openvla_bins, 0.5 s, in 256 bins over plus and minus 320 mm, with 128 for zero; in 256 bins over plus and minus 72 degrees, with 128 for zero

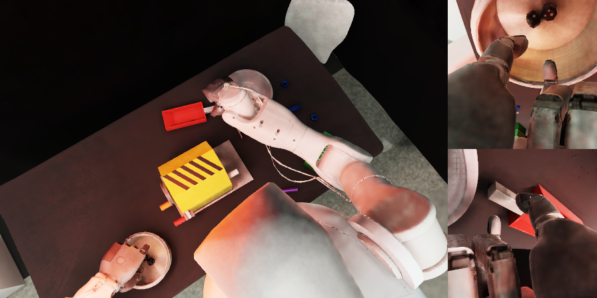R -36 -148 1076, -5 28 96, 19 95 -27, 31, tips -53 -73 197, -50 -112 198, -28 -77 96, -8 -81 89, 10 -88 81. L -233 316 889, -1 27 96, 11 -96 27, 30, tips -52 74 195, -51 112 195, -29 79 95, -10 81 92, 9 87 81. Camera 1038, 0 -27 -96

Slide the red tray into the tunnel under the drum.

128 129 132 128 128 128 88 128 128 128 128 128 128 128 128 128 128 128 128 128 128 128 128 128 128 128 128 128 86 128 128 128 128 128 128 128 128 128 128 128 128 128 128 128
